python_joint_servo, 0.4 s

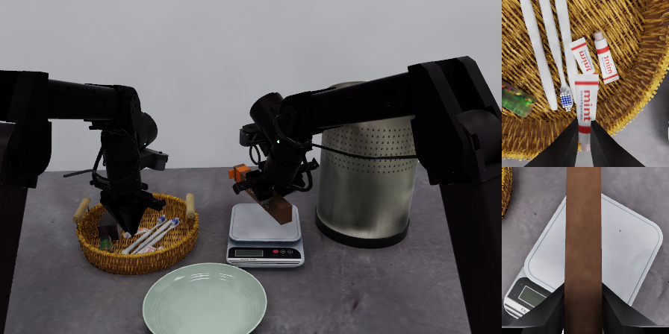R joints 32 115 94 -38 6 3, 437 -55 119, 47 18 -86, 44 -90 5, 24. L joints -15 121 103 -72 0 22, 394 203 82, -2 0 -100, -60 -80 2, 9. Camera -327 3 545, 91 -3 -42, -3 -100 0
right.servo_j([0.566, 2.001, 1.637, -0.664, 0.113, 0.057])
right.gripper.move(0.024)
left.servo_j([-0.254, 2.106, 1.804, -1.261, -0.007, 0.378])
left.gripper.move(0.009)

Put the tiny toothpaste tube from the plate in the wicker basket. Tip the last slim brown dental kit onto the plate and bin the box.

right.servo_j([0.556, 1.971, 1.596, -0.644, 0.061, -0.047])
right.gripper.move(0.019)
left.servo_j([-0.191, 2.268, 2.047, -1.296, 0.006, 0.397])
left.gripper.move(0.000)
